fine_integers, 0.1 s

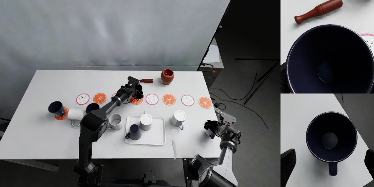R 180 -428 133, 39 -26 -89, -56 -83 0, 98. L 484 30 108, 59 -36 -73, -52 -85 0, 83. Camera -94 26 952, 55 -2 -84, -4 -100 0
18041,-42830,13282,27983,-8514,6903,9838,48384,2991,10795,26465,-7458,10546,8329

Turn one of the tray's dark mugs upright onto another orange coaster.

19444,-44064,9977,27958,-8667,7062,9948,48375,2979,8785,26483,-7401,10478,4202
